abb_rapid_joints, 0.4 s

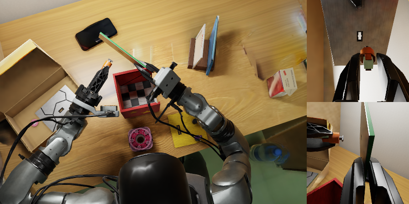R joints -36 -22 15 -32 31 38 7, 335 9 223, 70 71 5, 70 -70 13, 4. L joints -52 87 -60 -29 31 10 19, 335 95 224, 76 -64 8, 25 18 -95, 17. Camera 97 10 942, 19 -3 -98, -15 -99 0
T_ROB_R: MoveAbsJ [-35.8,-22.4,15.2,-31.8,30.7,37.9,7.1], vmax, fine, tool0;
T_ROB_R: g_MoveTo 3.9;
T_ROB_L: MoveAbsJ [-52.0,87.3,-59.7,-29.1,31.2,10.3,19.1], vmax, fine, tool0;
T_ROB_L: g_MoveTo 17.3;

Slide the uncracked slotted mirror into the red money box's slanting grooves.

T_ROB_R: g_MoveTo 0.0;
T_ROB_L: MoveAbsJ [-54.3,82.5,-60.1,-24.4,36.6,7.5,22.0], vmax, fine, tool0;
T_ROB_L: g_MoveTo 0.0;
